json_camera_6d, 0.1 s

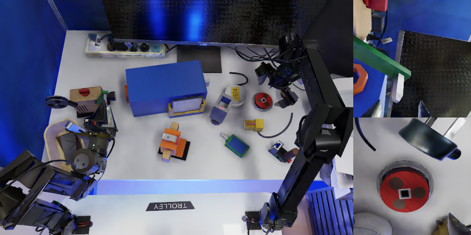R 318 -83 888, -3 36 93, 47 83 -31, 87. L -211 -33 768, 8 -95 32, -16 -32 -93, 36. Camera 856, 3 -37 -93
{"right": {"position": [0.318, -0.083, 0.888], "rotation": [0.882, -0.429, 0.197, 0.471, 0.827, -0.308], "gripper": 0.087}, "left": {"position": [-0.211, -0.033, 0.768], "rotation": [-0.984, -0.027, 0.177, -0.159, -0.325, -0.932], "gripper": 0.036}}

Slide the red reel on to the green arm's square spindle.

{"right": {"position": [0.317, -0.083, 0.888], "rotation": [0.881, -0.430, 0.197, 0.472, 0.826, -0.307], "gripper": 0.088}, "left": {"position": [-0.212, -0.024, 0.767], "rotation": [-0.989, 0.031, 0.146, -0.148, -0.331, -0.932], "gripper": 0.036}}
